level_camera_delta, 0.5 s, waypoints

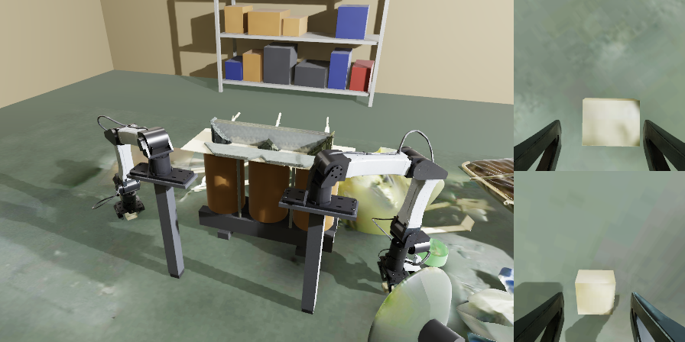R 468 958 888, -2 100 0, 9 0 -100, 57. L -588 961 1311, -26 89 37, 81 0 58, 71. Camera 986, 0 49 87, 100 0 0

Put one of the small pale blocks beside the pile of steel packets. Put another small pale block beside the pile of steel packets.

R500508500500500500488 L500506507500501500489
